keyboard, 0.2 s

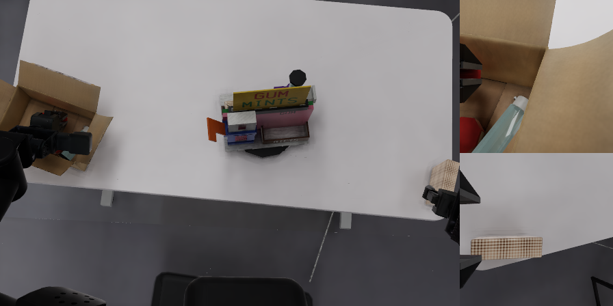R 498 1274 195, 9 91 40, 97 1 -25, 57. L -427 1327 396, 8 83 55, -11 55 -82, 10. Camera 1420, 0 97 23, 100 0 0

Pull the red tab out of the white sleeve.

R> d8 f2 s3 k1 x1 L> f5 x10
